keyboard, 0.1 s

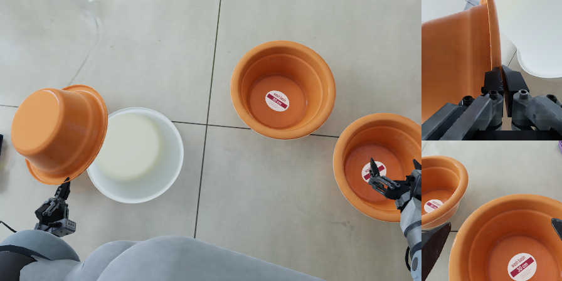R 433 950 194, 2 55 84, 100 2 -3, 101. L -386 1089 162, 28 13 95, 44 87 -24, 3. Camera 1196, 0 97 24, 100 0 0

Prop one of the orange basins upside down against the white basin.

L> f3 x3
